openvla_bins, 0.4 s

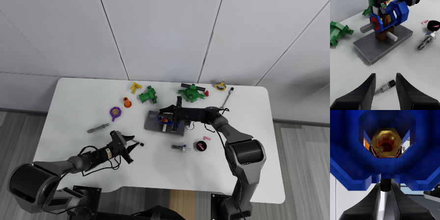R -13 14 870, -92 -4 38, -18 91 -36, 16. L -142 143 883, 68 -24 70, 58 75 -31, 33. Camera 958, -1 -38 -92

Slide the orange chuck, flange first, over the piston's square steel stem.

128 129 128 129 127 128 96 128 128 128 128 128 128 88
